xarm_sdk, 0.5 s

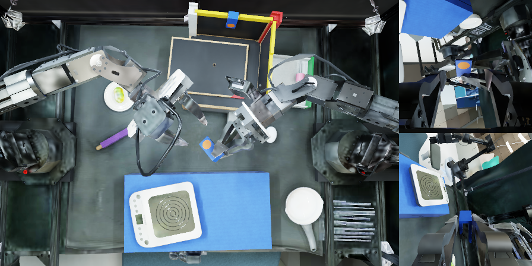R -6 -47 300, -56 78 -29, 18 46 87, 19. L 40 5 314, -50 -69 -53, 70 -68 22, 50. Camera -4 5 848, 8 -2 -100, 0 -100 2
right.set_servo_cartesian([-5.7, -47.5, 300.4, 108.6, -23.5, -151.8])
right.set_gripper_position(253)
left.set_servo_cartesian([39.5, 4.7, 314.3, 157.2, 54.9, 26.8])
left.set_gripper_position(667)

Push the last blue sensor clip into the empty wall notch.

right.set_servo_cartesian([-5.9, -47.7, 300.1, 108.6, -23.6, -151.8])
right.set_gripper_position(0)
left.set_servo_cartesian([26.2, -13.6, 296.7, 156.8, 54.5, 25.6])
left.set_gripper_position(687)
